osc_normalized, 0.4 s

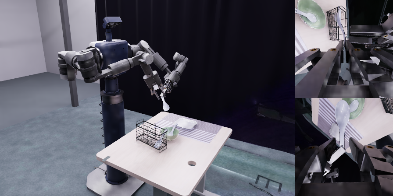R 473 -40 282, 14 50 -85, -73 -53 -43, 35. L 458 1 275, -9 -82 -57, -8 -57 82, 4. Camera 1173 -1250 781, -52 78 -34, 83 56 0

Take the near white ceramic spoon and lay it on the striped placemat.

[0.002, -0.052, 0.102, -0.250, 0.052, 0.165, -0.99, 0.000, 0.000, 0.000, 0.000, 0.000, 0.000, 1.00]
